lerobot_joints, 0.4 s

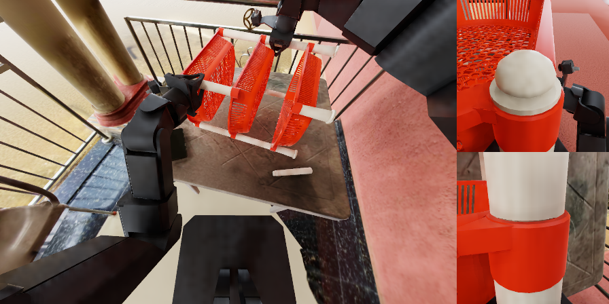R joints -86 15 75 -39 -51 44 70, 789 -151 261, 38 -5 -92, 86 -34 37, 21. L joints 16 -1 -4 123 92 51 -24, 586 102 276, 87 -49 -3, 3 -2 100, 23. Torso joints 114. Base. Camera 216 24 511, 50 1 -87, 0 -100 -1
{"right_j1.pos": -85.5, "right_j2.pos": 14.9, "right_j3.pos": 75.3, "right_j4.pos": -39.3, "right_j5.pos": -51.3, "right_j6.pos": 43.6, "right_j7.pos": 70.5, "right_grip.pos": 21, "left_j1.pos": 15.8, "left_j2.pos": -1.4, "left_j3.pos": -3.7, "left_j4.pos": 123.3, "left_j5.pos": 92.3, "left_j6.pos": 50.7, "left_j7.pos": -24.5, "left_grip.pos": 23, "t1.pos": 113.5, "forward.pos": 0.0, "left.pos": 0.0, "turn_left.pos": 0.0}

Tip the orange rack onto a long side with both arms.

{"right_j1.pos": -85.5, "right_j2.pos": 14.9, "right_j3.pos": 75.3, "right_j4.pos": -39.3, "right_j5.pos": -51.3, "right_j6.pos": 43.6, "right_j7.pos": 70.5, "right_grip.pos": 0, "left_j1.pos": 15.8, "left_j2.pos": -1.4, "left_j3.pos": -3.7, "left_j4.pos": 123.3, "left_j5.pos": 92.3, "left_j6.pos": 50.6, "left_j7.pos": -24.5, "left_grip.pos": 0, "t1.pos": 113.5, "forward.pos": 19.3, "left.pos": 4.8, "turn_left.pos": 0.9}
